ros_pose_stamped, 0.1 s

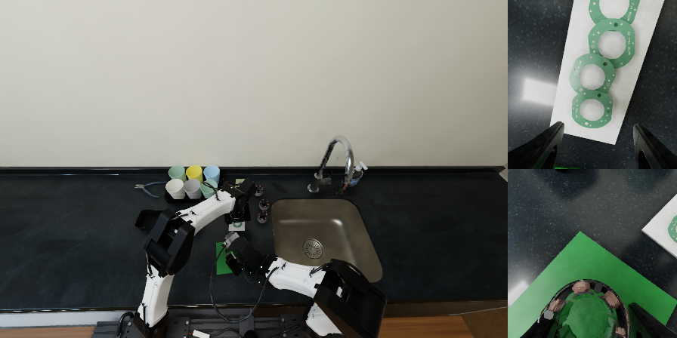R 229 21 52, 48 49 -72, 72 -69 1, 46. L 373 2 52, 19 0 -98, 16 -99 4, 54. Camera -42 -38 849, 66 -3 -75, -2 -100 2
right_pose: {position: {x: 0.2294, y: 0.0214, z: 0.0521}, orientation: {x: -0.853, y: -0.366, z: -0.344, w: 0.141}}
right_gripper: {position: 0.0462}
left_pose: {position: {x: 0.3731, y: 0.0018, z: 0.0520}, orientation: {x: 0.992, y: 0.083, z: 0.095, w: 0.010}}
left_gripper: {position: 0.0544}

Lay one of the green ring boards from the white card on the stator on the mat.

right_pose: {position: {x: 0.2308, y: 0.0219, z: 0.0537}, orientation: {x: -0.854, y: -0.362, z: -0.346, w: 0.143}}
right_gripper: {position: 0.0253}
left_pose: {position: {x: 0.3774, y: 0.0069, z: 0.0475}, orientation: {x: 0.991, y: 0.085, z: 0.105, w: -0.010}}
left_gripper: {position: 0.0543}
